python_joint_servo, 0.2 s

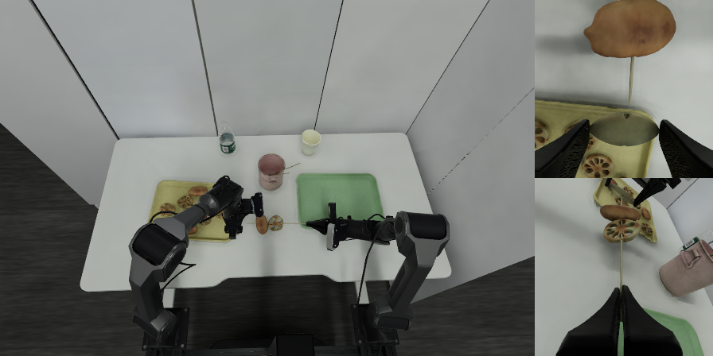R joints -6 115 -32 -81 -64 -27, 293 -135 66, 31 87 -39, 81 -2 59, 1. L joints -33 109 -73 1 57 57, 302 111 71, 1 -1 -100, -100 -1 -1, 67. Camera -96 30 1034, 50 -2 -86, -2 -100 2
right.servo_j([-0.097, 2.001, -0.560, -1.419, -1.118, -0.471])
right.gripper.move(0.001)
left.servo_j([-0.580, 1.901, -1.267, 0.018, 0.994, 0.987])
left.gripper.move(0.067)

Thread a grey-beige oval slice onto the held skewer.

right.gripper.move(0.000)
left.servo_j([-0.588, 1.912, -1.288, 0.002, 1.012, 0.996])
left.gripper.move(0.065)
